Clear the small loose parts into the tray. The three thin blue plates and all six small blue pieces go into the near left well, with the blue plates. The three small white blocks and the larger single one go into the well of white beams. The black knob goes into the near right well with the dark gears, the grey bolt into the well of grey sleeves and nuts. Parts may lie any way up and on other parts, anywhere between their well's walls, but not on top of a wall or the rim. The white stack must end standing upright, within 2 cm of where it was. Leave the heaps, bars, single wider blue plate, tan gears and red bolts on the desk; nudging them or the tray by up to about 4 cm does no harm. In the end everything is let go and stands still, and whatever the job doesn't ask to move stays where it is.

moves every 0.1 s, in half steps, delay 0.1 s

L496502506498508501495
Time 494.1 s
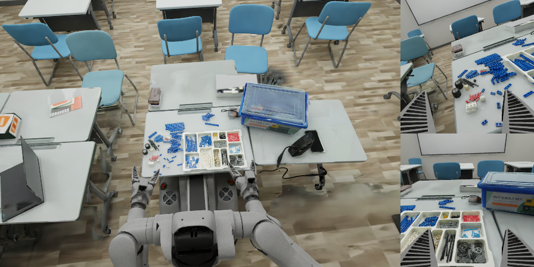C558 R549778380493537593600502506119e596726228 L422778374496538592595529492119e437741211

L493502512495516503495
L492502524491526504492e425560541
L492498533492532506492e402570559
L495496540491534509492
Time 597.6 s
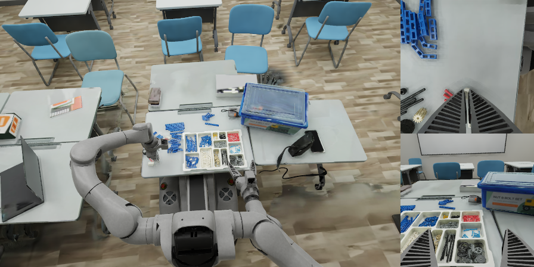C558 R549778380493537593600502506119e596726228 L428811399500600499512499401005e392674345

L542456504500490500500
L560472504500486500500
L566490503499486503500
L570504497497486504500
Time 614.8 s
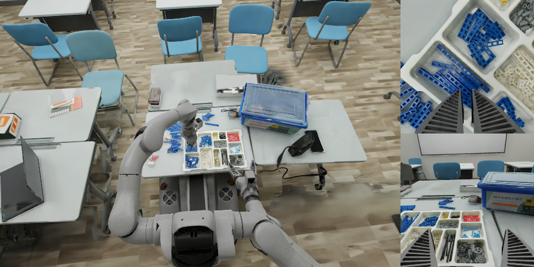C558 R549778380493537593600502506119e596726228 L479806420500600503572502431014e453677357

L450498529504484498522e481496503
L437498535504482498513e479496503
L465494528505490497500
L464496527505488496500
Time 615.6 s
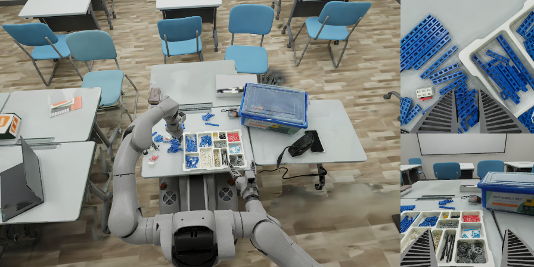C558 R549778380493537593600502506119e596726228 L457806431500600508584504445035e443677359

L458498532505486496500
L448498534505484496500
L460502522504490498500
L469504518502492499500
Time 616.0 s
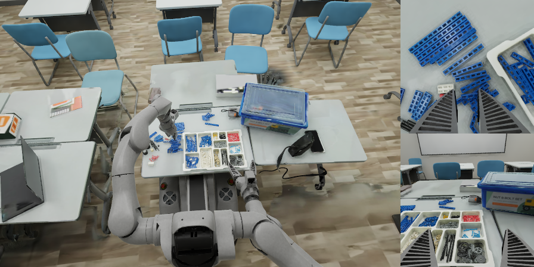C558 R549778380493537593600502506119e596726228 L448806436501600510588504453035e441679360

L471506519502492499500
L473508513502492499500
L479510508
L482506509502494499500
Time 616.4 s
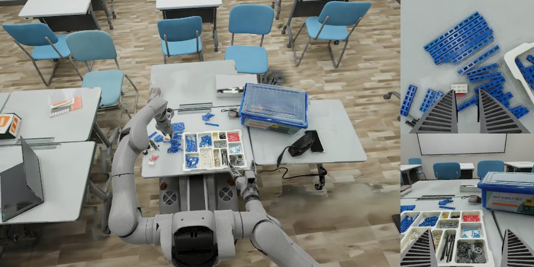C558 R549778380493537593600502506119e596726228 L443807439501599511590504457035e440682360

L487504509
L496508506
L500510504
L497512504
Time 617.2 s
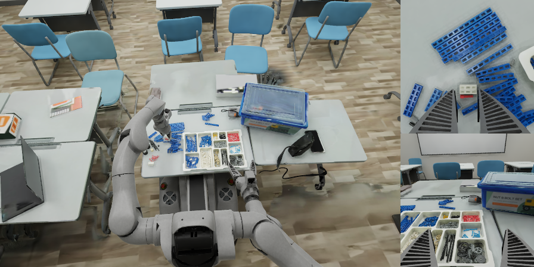C558 R549778380493537593600502506119e596726228 L439810441500599512592505460035e439684361

L507502501e511502499
L512496505
L510496502
L507498501
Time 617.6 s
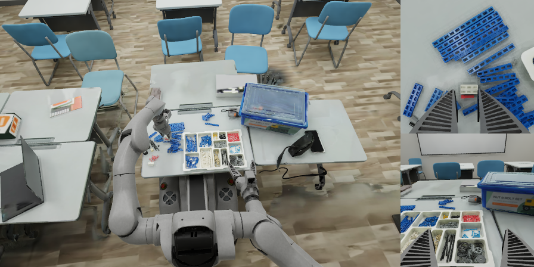C558 R549778380493537593600502506119e596726228 L439810441500599512592505460035e440685361

L505498502
L506498504
L506498504
L506500504
L505500502
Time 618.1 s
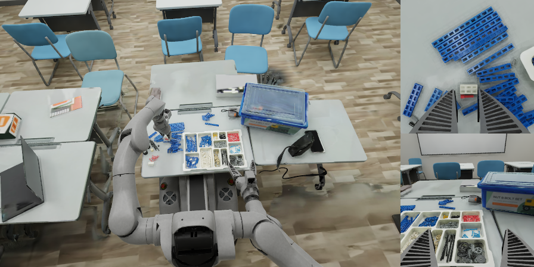C558 R549778380493537593600502506119e596726228 L439810441500599512592505460035e440684361

L505500502
L505500502
L505500502
L505500502
L506502504
L509506505
L509510505
L505510502
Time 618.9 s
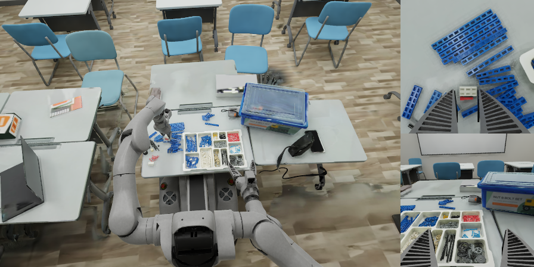C558 R549778380493537593600502506119e596726228 L440810442500599513592505460035e440685361

L502508499
L499504498
hold
hold
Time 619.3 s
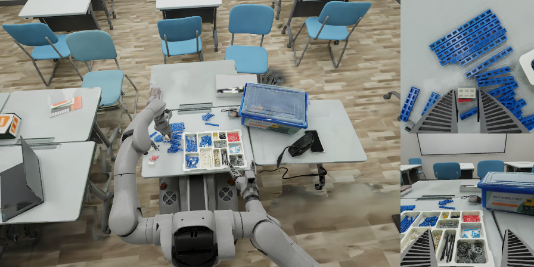C558 R549778380493537593600502506119e596726228 L440811442501599512592504461035e441687361

L500504500
L500508500
L500510500
L501510502
L499508503
L499506503
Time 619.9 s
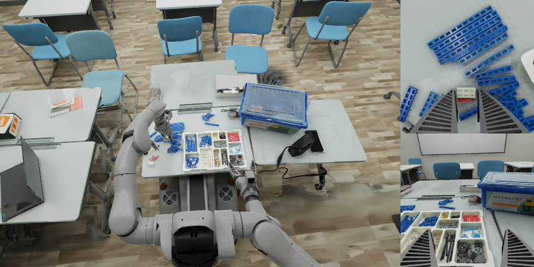C558 R549778380493537593600502506119e596726228 L440813441501599512592504461035e441687361

L499506503
L501506502
L501504502
L502500504
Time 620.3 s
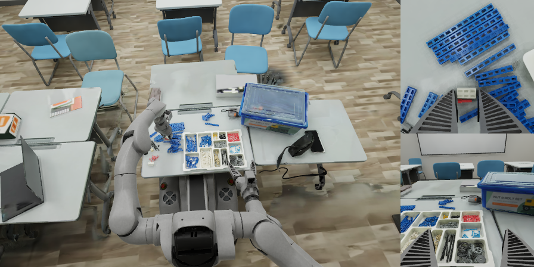C558 R549778380493537593600502506119e596726228 L440814441501599512592504461035e441688361

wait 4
L501502502500500500495
L501500502500500500495
L499500498500500500495
L496500497498500501495
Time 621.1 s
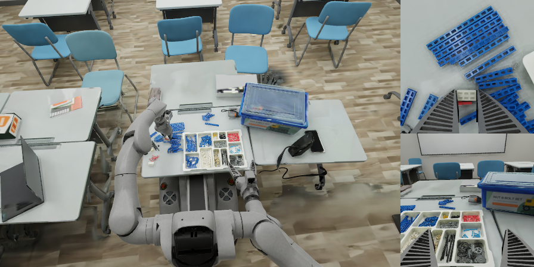C558 R549778380493537593600502506119e596726228 L440814442501599512592504460031e442689361

L498498501500500500495
L500500500500500500495
L502500499500500500495
L505498502500500500495
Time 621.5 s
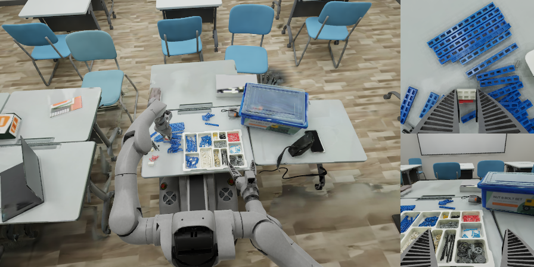C558 R549778380493537593600502506119e596726228 L439814441500599512592505460029e442689361

L504490500500500500508
L501482497
L508460494
L517446489499502498500
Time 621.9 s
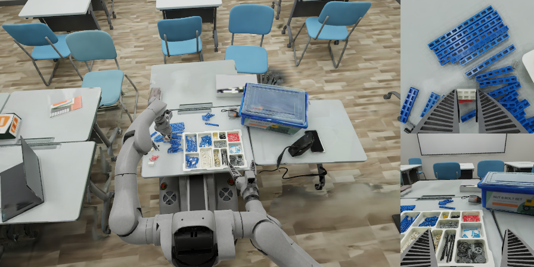C558 R549778380493537593600502506119e596726228 L440812441500599512591505460029e442687361

L540458476497508499500
L557476466497512499500
L563486460496512500500
L563488465497512499500
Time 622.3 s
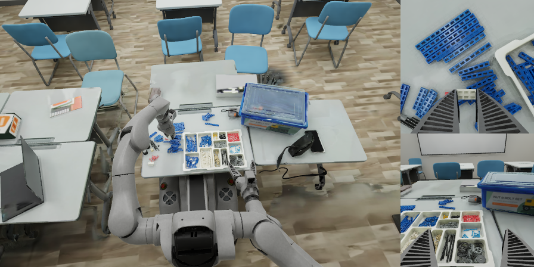C558 R549778380493537593600502506119e596726228 L447806436500599510589504455029e442679359

L566494461497512499500
L567496460497514499500
L544494476498508501500
L544494476498508501500
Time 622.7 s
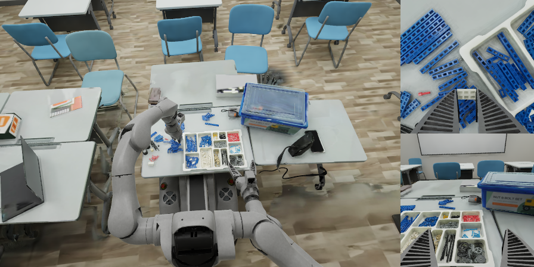C558 R549778380493537593600502506119e596726228 L459805429501600508585504447029e444674358

L554496465496512500500
L567498456496514500500
L541498471498508501500
L544496472497508499500
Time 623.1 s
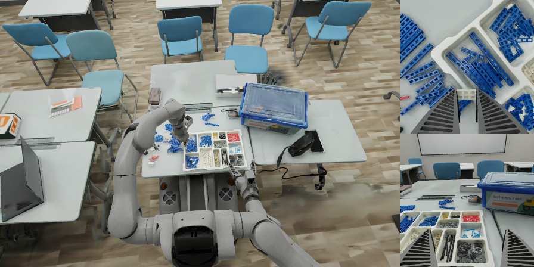C558 R549778380493537593600502506119e596726228 L468805422500600506581503441029e448672356

L557496467497510499500
L570496457496514500500
L541498471496508502500
L540498469496508502500
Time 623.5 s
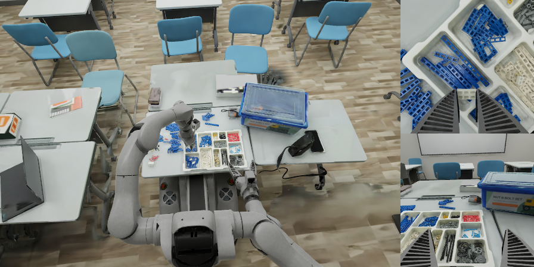C558 R549778380493537593600502506119e596726228 L478805416501600504576502436029e452671355

L551498464497510499500
L567498454496514500500
L540496473498508501500
L541498471498508501500
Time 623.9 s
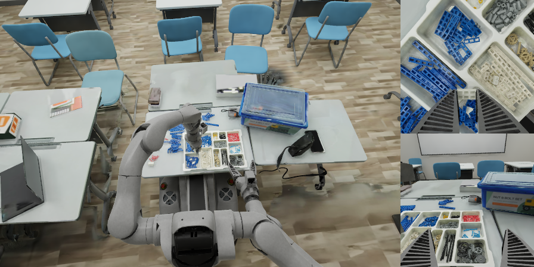C558 R549778380493537593600502506119e596726228 L488805410500600502572501430029e457670353

L549498467496510500500
L557498461496512500500
L534500474498508501500
L527502478498506501500
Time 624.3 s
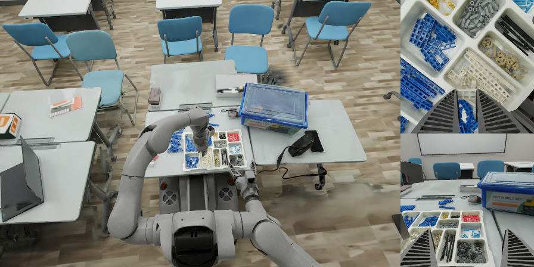C558 R549778380493537593600502506119e596726228 L496805405500600500567500426029e462671351

L527504478498504501500
L528504480498504501500e504512503
L522504482497504499500e498514505
L510506488498502501500
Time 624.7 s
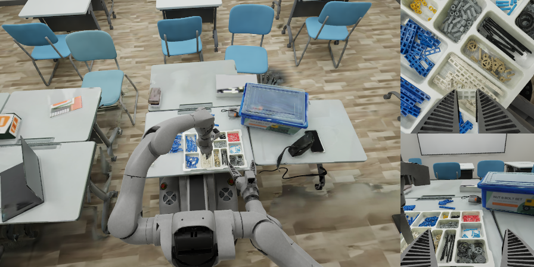C558 R549778380493537593600502506119e596726228 L502805401500600500564500423029e464672351

L507504492498502501500
L507506492
L505508493
L504510494
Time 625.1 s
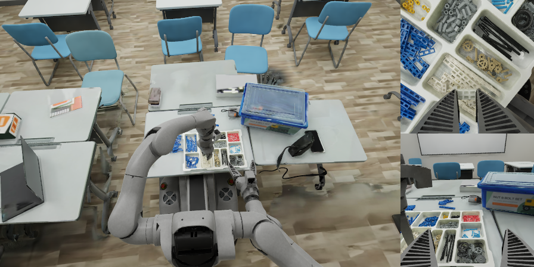C558 R549778380493537593600502506119e596726228 L503806400500600499564499423029e465673351

L505510496
L506508495500502500500
L505506496e495510507
L504502498e492508506
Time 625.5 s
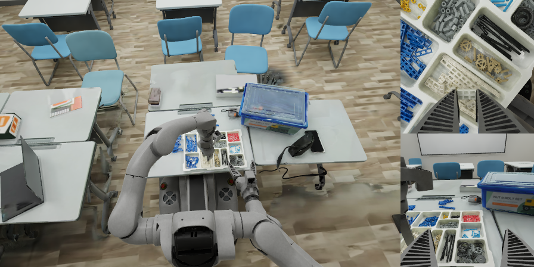C558 R549778380493537593600502506119e596726228 L504808399500600499563500422029e465674351

L496502497
hold
hold
hold
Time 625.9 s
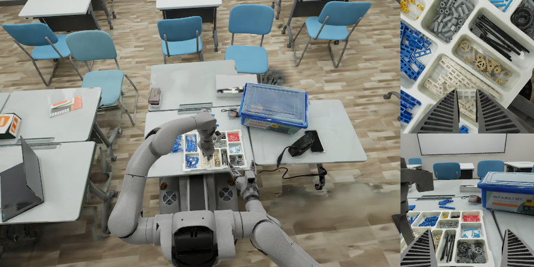C558 R549778380493537593600502506119e596726228 L504808399499600499563500422029e464675352

hold
L499500498498500501514
L500500500498500501508
hold
hold
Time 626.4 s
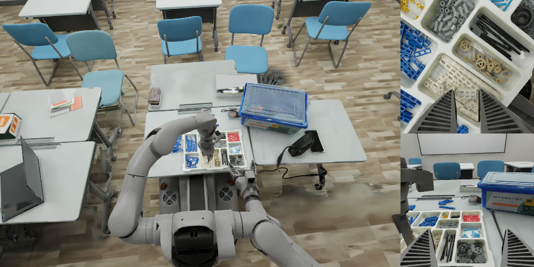C558 R549778380493537593600502506119e596726228 L504808399499600498563499422038e464675352

hold
hold
L490490503
L481482507
L455484518
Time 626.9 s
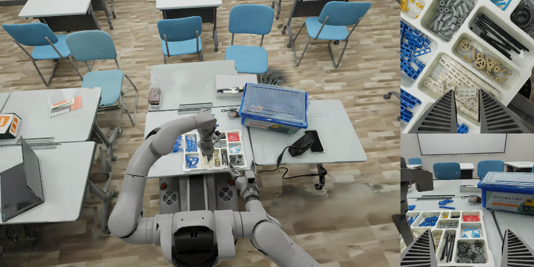C558 R549778380493537593600502506119e596726228 L503807399499600498563499422038e463675352

L438490524502502499500
L450494520
L450496520
L439498525
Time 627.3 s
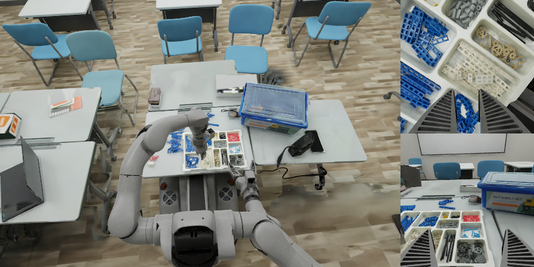C558 R549778380493537593600502506119e596726228 L493806402499600498562499421038e456671354

L430498530500500500500
L431498527499502498495
L431498527501502497495
L433498526502502499492e469486500
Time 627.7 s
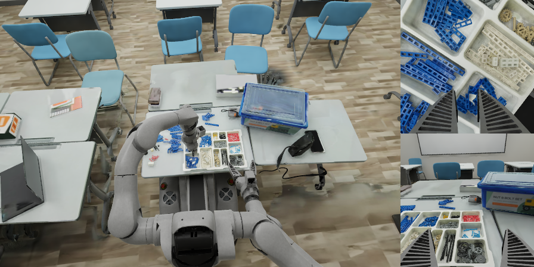C558 R549778380493537593600502506119e596726228 L479806407499600498560499420034e448670355

L433498526500500500492e475488499
L435494527502502499492
L434496528501502497494
L433496526
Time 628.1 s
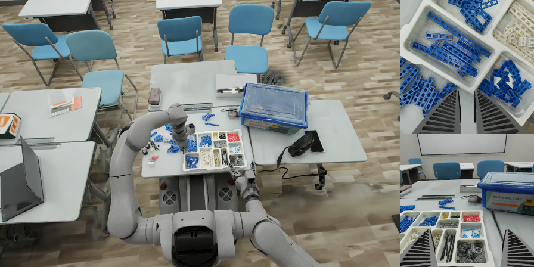C558 R549778380493537593600502506119e596726228 L465806412499600498559499419022e442668356

L431498527
L434498528502502499500
L434496528
L434496528
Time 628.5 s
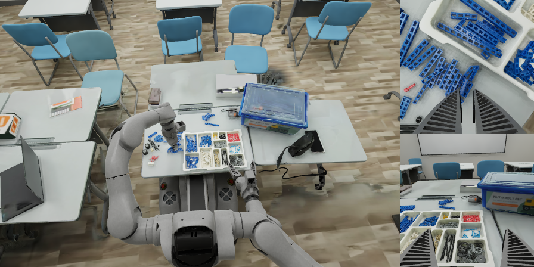C558 R549778380493537593600502506119e596726228 L451806416499600498558499418020e436669356

L432496529
L434498528502502499500
L439498525
L450500520
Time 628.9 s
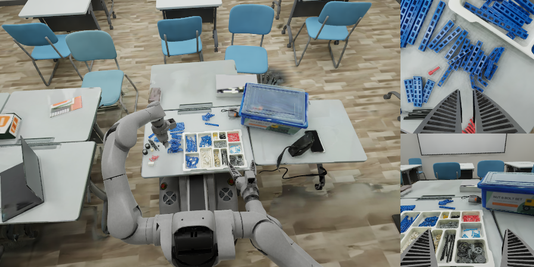C558 R549778380493537593600502506119e596726228 L438806421499600498557499418020e431670357

L465500515
L472504511499502498500
L474508511
L476510510
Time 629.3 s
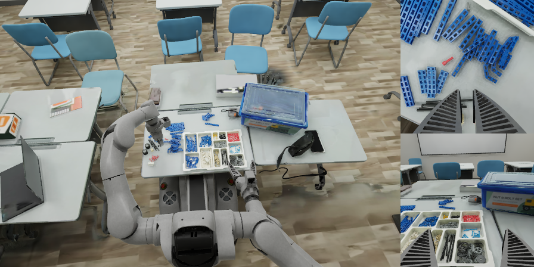C558 R549778380493537593600502506119e596726228 L431806424499600498556499417020e429671357

L479508508
L483506506
L487504506
L493506504
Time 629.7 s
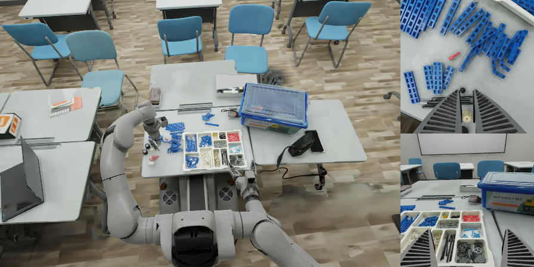C558 R549778380493537593600502506119e596726228 L427807425500600498556498417020e428673358

L495510503
L494512501
L494512501e489508501
L495510503
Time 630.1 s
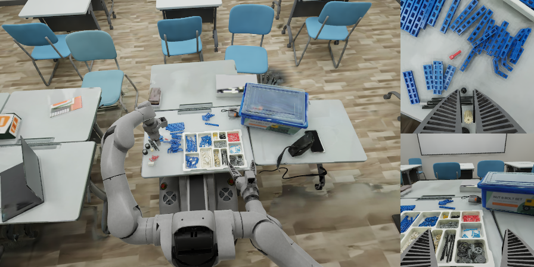C558 R549778380493537593600502506119e596726228 L426809426500600498556498417020e428675358

L496506500
L496502502
hold
hold
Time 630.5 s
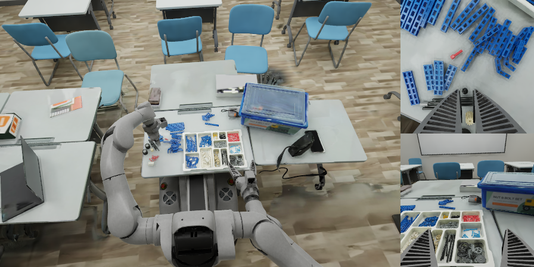C558 R549778380493537593600502506119e596726228 L426810426500600498556498417020e427676359

hold
L498504501
L498510501
L498516501
L499518503
L502516504
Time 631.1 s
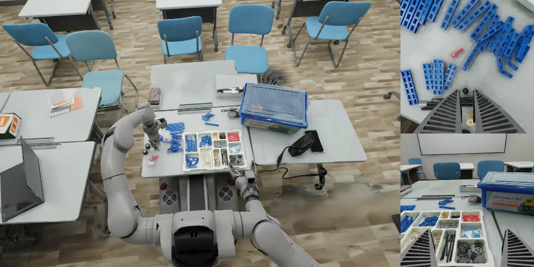C558 R549778380493537593600502506119e596726228 L425812426500600498557498418020e427677359

L504512503
L504508503
L504506503
L504504503
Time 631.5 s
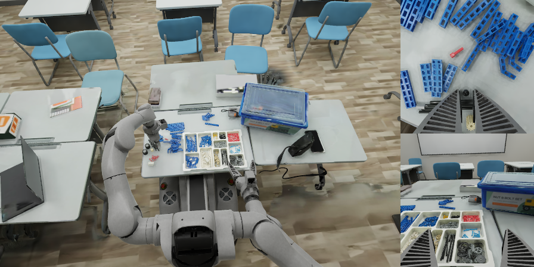C558 R549778380493537593600502506119e596726228 L425814426500600498557498418020e427679360

L504502503
L504502503502502499495
L504502503502502499495
L503500501500502500495
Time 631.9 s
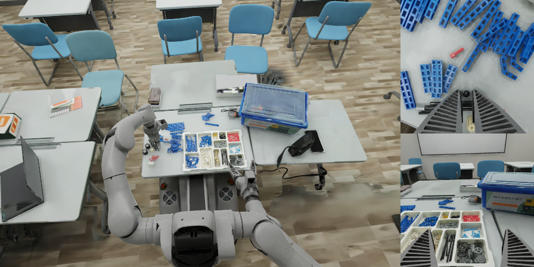C558 R549778380493537593600502506119e596726228 L425815426499600498556499417016e427679360

L504498503500500500495
L502498504502500499495
L502500499500500500495
L502500499500500500495
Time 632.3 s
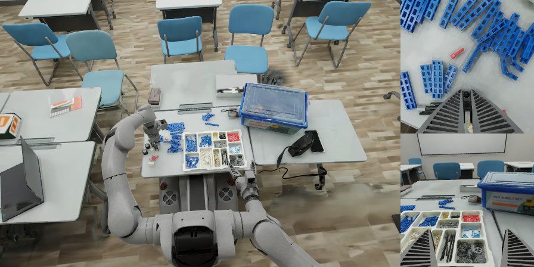C558 R549778380493537593600502506119e596726228 L425815426499600498556499417010e427679360

L503498501500500500495
L503500501500500500495
L502500499500500500495
L502490499499500498509
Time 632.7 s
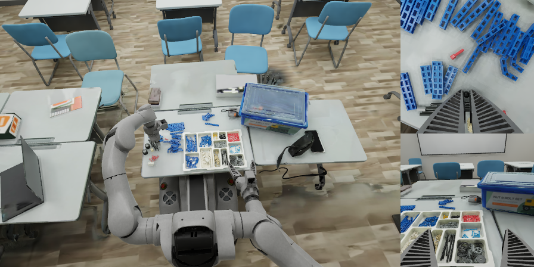C558 R549778380493537593600502506119e596726228 L426815426499600498556499417009e427679360

L502480499
L509460500
L516444497502502499500
L545458491503504496500
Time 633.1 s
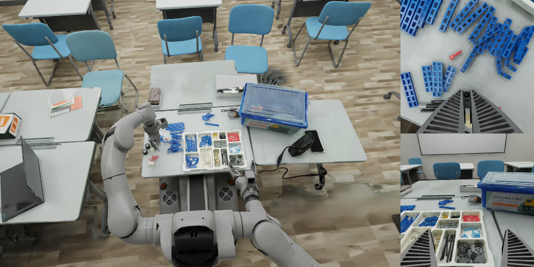C558 R549778380493537593600502506119e596726228 L427810426499600498555499417009e427676359

L568476489504504494500
L573488484502504495500
L572492483502504495500
L574496484502504495500
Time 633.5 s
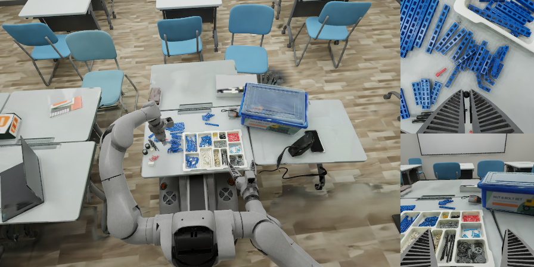C558 R549778380493537593600502506119e596726228 L439805423503600500553498415009e428670357

L573498482
L547500488501502497500
L548500485501504497500e500498500
L564498484503504496500
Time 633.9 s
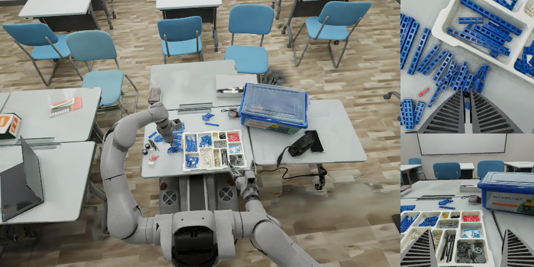C558 R549778380493537593600502506119e596726228 L451805421505600501551498414009e430668356

L570504479500504496500
L545504482
L548502485499502498500
L563502483501502497500
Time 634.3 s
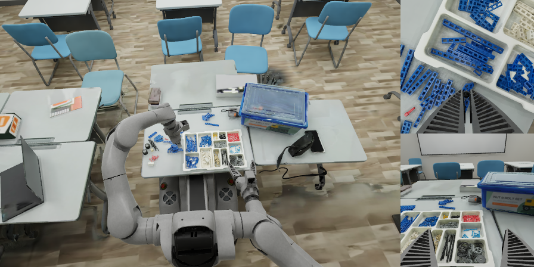C558 R549778380493537593600502506119e596726228 L462805419507600502549498413009e432668356

L576502478502504495500
L546504484
L548502483499504498500
L563502483501504497500
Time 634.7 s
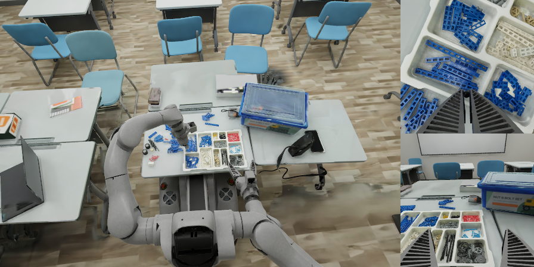C558 R549778380493537593600502506119e596726228 L474805416510599503547498411009e435668356

L575502481500504496500
L546504484
L548502485501502497500e510510502
L564500484503502496500e514510502
